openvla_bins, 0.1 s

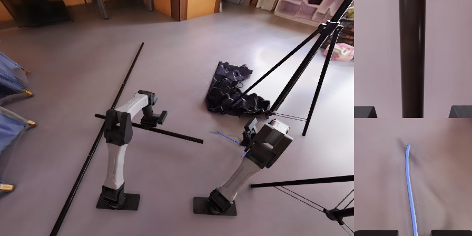R 393 159 864, -53 15 84, 69 -50 53, 4. L -196 59 926, 8 73 68, -28 67 -69, 21. Camera 800, -1 -65 -76

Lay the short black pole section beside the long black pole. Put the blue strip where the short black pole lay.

110 121 134 128 130 131 1 118 129 127 127 114 112 0
